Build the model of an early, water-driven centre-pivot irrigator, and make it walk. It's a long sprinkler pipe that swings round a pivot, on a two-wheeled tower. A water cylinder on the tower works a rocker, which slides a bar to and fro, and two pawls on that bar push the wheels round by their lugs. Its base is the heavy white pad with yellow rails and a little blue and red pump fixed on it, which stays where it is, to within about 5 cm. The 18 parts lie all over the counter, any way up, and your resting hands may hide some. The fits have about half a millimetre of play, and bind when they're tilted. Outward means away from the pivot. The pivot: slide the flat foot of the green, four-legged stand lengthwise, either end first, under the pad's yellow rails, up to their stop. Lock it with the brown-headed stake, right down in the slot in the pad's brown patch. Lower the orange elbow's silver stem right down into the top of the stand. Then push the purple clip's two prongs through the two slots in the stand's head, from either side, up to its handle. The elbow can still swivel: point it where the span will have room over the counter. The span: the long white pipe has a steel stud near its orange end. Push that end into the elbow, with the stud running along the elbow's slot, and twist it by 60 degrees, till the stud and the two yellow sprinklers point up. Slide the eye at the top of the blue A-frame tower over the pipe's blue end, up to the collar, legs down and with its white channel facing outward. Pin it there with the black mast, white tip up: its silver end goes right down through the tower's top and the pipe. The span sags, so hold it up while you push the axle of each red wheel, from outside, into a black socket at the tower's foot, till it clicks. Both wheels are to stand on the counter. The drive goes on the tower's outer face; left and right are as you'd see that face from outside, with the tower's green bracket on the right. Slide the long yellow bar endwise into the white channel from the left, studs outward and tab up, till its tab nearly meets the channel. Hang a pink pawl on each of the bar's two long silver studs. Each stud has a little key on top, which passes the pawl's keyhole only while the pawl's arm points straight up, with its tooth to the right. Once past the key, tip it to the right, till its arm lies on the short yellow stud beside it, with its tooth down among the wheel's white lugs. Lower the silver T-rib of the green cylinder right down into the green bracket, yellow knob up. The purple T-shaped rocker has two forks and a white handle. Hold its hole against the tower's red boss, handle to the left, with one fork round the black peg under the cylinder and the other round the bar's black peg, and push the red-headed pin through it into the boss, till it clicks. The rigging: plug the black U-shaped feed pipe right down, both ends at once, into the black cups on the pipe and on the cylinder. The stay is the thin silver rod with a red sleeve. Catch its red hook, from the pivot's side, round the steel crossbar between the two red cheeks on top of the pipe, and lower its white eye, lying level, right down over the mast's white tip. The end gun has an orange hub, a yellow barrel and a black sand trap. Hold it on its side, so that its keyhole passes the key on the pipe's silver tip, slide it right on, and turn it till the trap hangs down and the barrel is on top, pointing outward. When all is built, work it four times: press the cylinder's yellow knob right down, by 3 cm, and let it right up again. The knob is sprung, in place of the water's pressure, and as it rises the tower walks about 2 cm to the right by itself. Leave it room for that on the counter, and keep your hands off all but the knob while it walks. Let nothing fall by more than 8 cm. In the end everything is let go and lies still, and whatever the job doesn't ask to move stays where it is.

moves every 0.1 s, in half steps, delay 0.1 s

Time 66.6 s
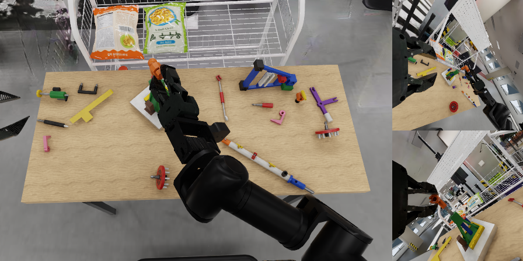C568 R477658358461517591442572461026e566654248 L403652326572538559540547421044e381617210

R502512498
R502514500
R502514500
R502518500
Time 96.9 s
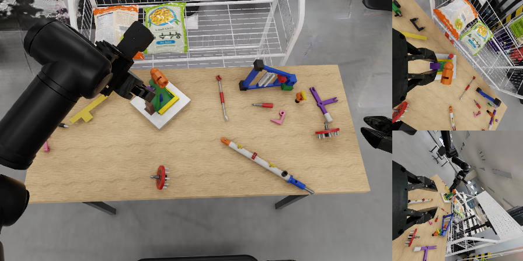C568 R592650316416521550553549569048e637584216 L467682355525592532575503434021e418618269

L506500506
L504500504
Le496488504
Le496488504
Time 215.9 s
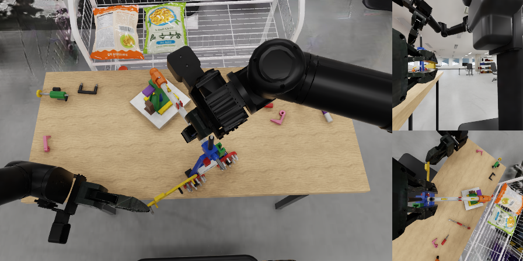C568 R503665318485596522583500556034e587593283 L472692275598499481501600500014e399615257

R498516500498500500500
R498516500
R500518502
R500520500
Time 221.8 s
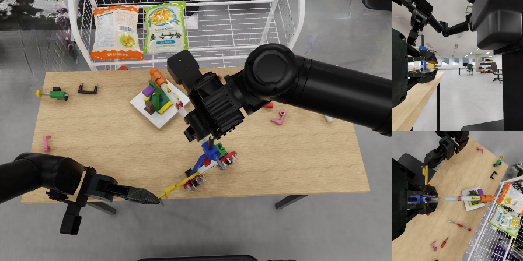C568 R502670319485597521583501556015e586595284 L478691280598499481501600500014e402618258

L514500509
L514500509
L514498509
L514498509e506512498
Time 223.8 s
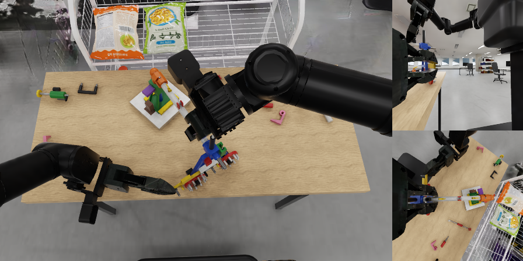C568 R503670319486597521583500556015e586595284 L488692287598500481500600500014e408622260

R496502496 L513498511
R496502496 L515498511
R496502496 L514496509
R498502496 L512496509
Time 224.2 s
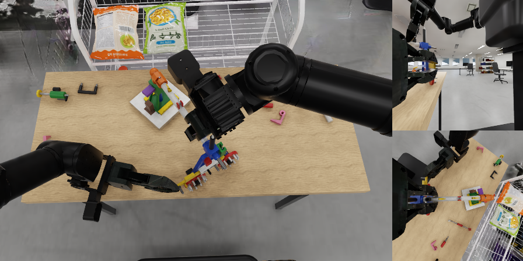C568 R502670319486597521583500556015e586595284 L490692288598499481500600500014e409623261

R498502496 L510498509
R498502496 L510498509
R498502496 L508498506
R496502496 L506496504
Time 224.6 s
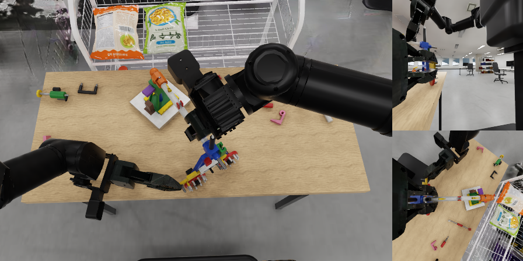C568 R502670319486597521583500556015e586595284 L492692289598500481500600500014e411623262

R496502496 L504496504
R498502496 L504498504
R498502496 L504498502
R498502496 L504498502
R498502496 L502496502
R498502496 L502496502
R498502496 L504498502
R498502496 L504498502
R498502496 L502498502
R498502498 L502498502
R498502498 L504498502
R498502496 L504498502
R498502496 L502498502
L502498502
L504498502
L504498502
L502498502
L502498502
L504498502
L504498502
L502498502
L502498502
L504498502
L504498502
L506498504
L508498506
L510496507
R498502498 L510496507
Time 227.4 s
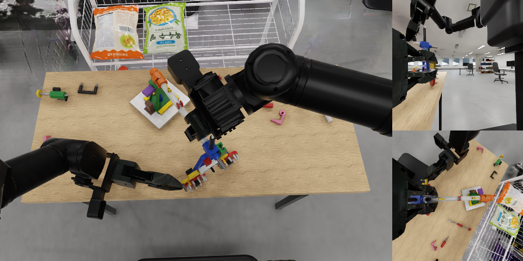C568 R502670319485597521583500556015e586595284 L492692290598500481500600500014e411624262

R498502498 L508498506
R498502496 L506498504
R498502496 L504496504
R498502496 L504496504
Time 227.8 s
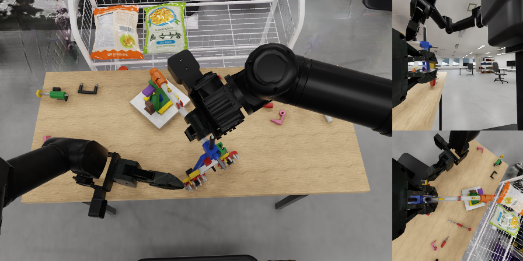C568 R502670319485597521583500556015e586595284 L493692290598500481500600500014e412624263

R498502496 L504498502
R498502498 L504498502
L504496504
R498502496 L504496504
R498502496 L504498502
L504498502
L504496502
L504496502
L502498502
L502498502
L502498502
L502498502
L502498502
L502498502
L502498502
L502498502
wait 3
L502498502498500500526
L500498502498500500526
L500500500500500500522
L498506494500502502508
L498506492
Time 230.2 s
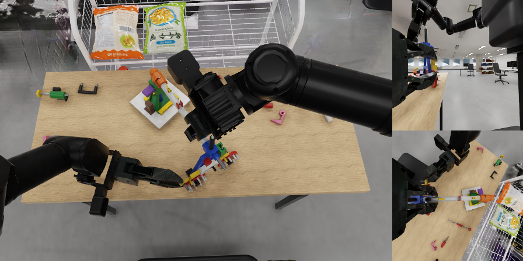C568 R502670319485597521583500556015e586595284 L494691291598499481502600500037e413624263

L498506492
L496506492
L496506492
L488506493
L478506497
L472510498
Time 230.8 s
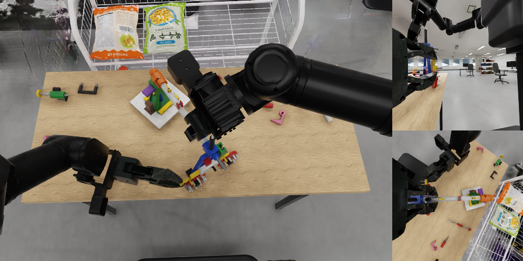C568 R502670319485597521583500556015e586595284 L493690292598498481502600501039e413623263

L472512496
L476510497
L478510497
L484508495
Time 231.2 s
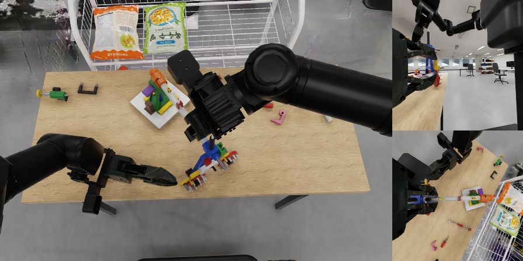C568 R502670319485597521583500556015e586595284 L489690293598498481502600501039e412623263

L484510493
L482508495
L480510495
L484510495e495508490
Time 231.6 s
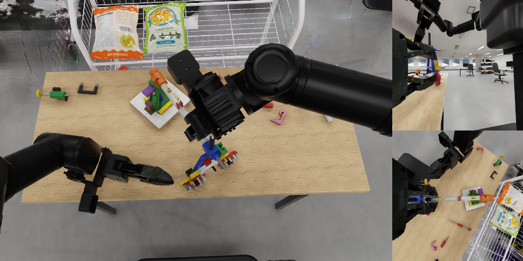C568 R502670319485597521583500556015e586595284 L487690293598498481502600501039e412623263

L490510493e495508490
L496504496
L496506494
L496508494
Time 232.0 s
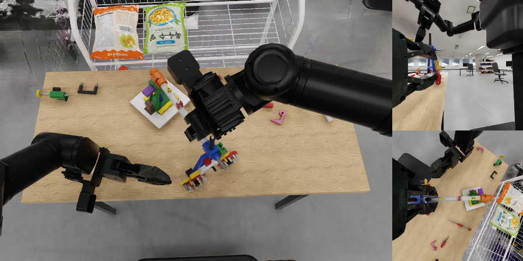C568 R502670319485597521583500556015e586595284 L486691293598499481502600501039e412624262

L496508494
L496508492
L497508490
L496508492
L498506492
L496508492
L496508492
L496506492
L496508492
L498508492
L496508492
L496508492
L496508492
L496508492
L496508492
L498506494
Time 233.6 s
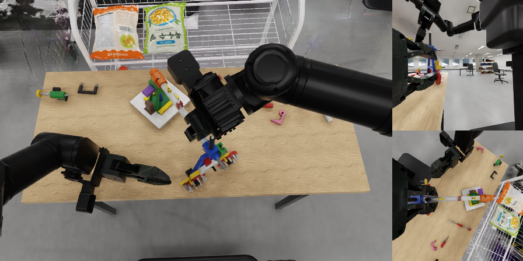C568 R502670319485597521583500556015e586595284 L485691293598499481501600501039e412624262

L498504496
L498502496
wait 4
R498502498500500502523
R498502498500500502523
R500500500500500500520
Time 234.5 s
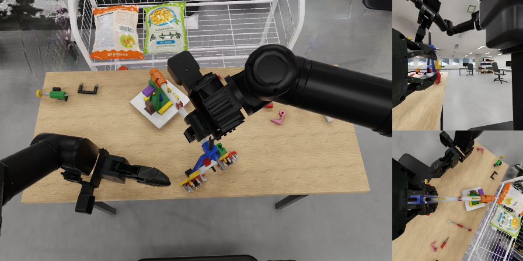C568 R502670318485597521583501556023e586595284 L485691292598499480501600500039e412624262

R500496504502500500508
R500496504
R500494504
R500494504
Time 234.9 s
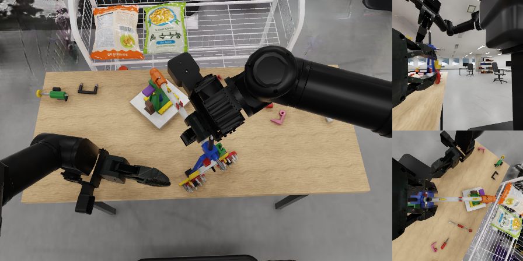C568 R502671318485597520583501556037e586595284 L485691292598499480501600500039e411624262

R500494506
R502484502 L472500506501496512500
R504472500 L441502513505494522500
R502472502 L449494517505494516500
R502462502 L457492516505494518500
R504452496502502504500 L445492517507494526500
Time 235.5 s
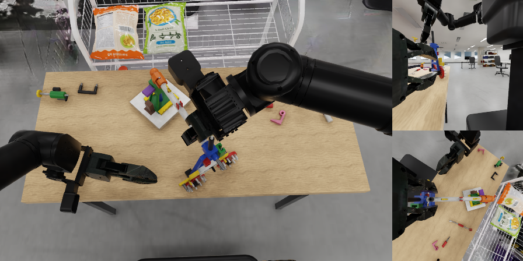C568 R503667317485597520583501556037e588594283 L475692294598513484487599502039e404618259

R502454500504502504500 L449490519507494520500
R499450516505506514500 L455486520505494518500
R494438528507510524500 L443490521507494526500
R498444530507510520500 L449488521507494520500
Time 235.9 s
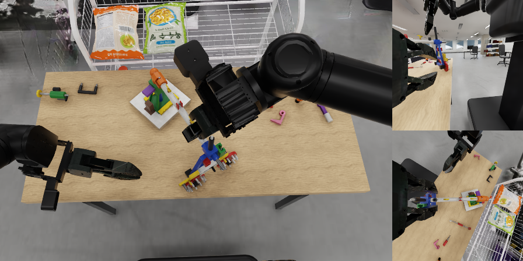C568 R503658317479595522584506554037e592591282 L463692297594532489468595504039e396610255

R488470541507508518500 L459486518505494516489
R482488565507510522500 L455490520503494522489
R484494575505512524500 L449488523505494524491
R486494575505512524500 L451486523505494522500
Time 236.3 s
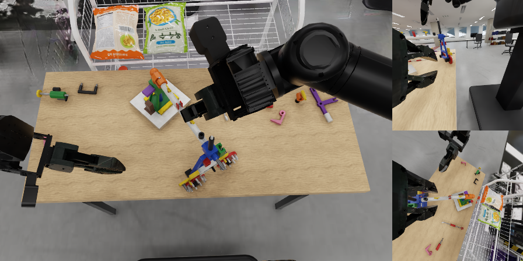C568 R501654325468591526585516550037e596592280 L453692300589546494455589505031e391604252

R486496575505512524500 L447486523505494522500
R488498575505512522500 L449486525505494522500
R496494578505512522500 L449486523505494522500e487486483
R500490578507510524500 L449486523505494522500e489488483
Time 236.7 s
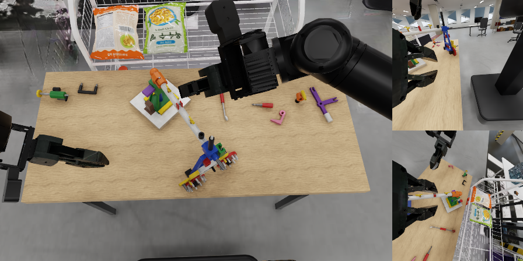C568 R497654342453582532584531544037e596597279 L440690304578563499437577505028e387598248

R506488578507512524500 L451486523505494522500
R518484573505512522500 L451488523503494522500
R528478574505512522500 L449488525503494522500
R532474574507512524500 L447488525503492524500
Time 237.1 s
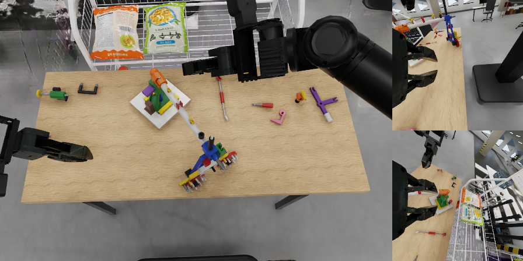C568 R498653356442572538581544540037e596600278 L429689308565576503424565503028e385595246

R538472566509510523500e517520487 L445488525503492524500
R547470561513510519500e521520483 L445488525503494522500
R549468557513510519500 L447488525503494522500
R551466551515508519500 L447490525503494524500
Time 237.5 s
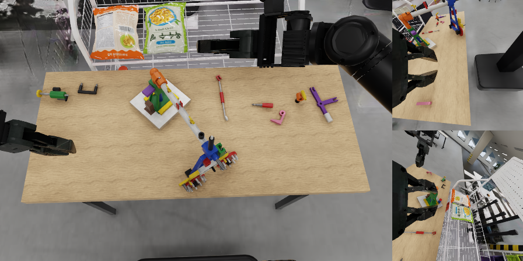C568 R505649367435561545576553538037e599603276 L418688311552585506414552500028e385592245

R557466547519508517500 L447490525503494524500
R560466545521508517500 L449492525503494522500
R556466535519506517500 L449494523503494522500
R560468529519506517500 L447496521503494524500
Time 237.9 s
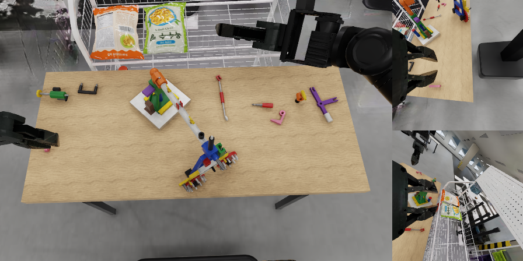C568 R517642377430545556570558542037e606605271 L405687316533594509406533496028e385590246

R565468528521506517500 L447498523501494524500
R567474520519506515500 L453508523501494524500
R569476514519506515500 L457518522501494524500
R570476510519506517500 L459524520501494524500
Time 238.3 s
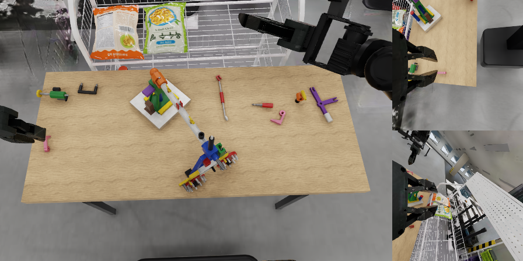C568 R531638382428528563564560547037e612608264 L394688319514598511401515492028e386589248

R570482500521504511500e524520463 L477534515501494518500
R572484494524502505500e524518463 L493544510501496512500
R571482492522500505500 L500548506499498510500
R569486486524498501500 L506526504
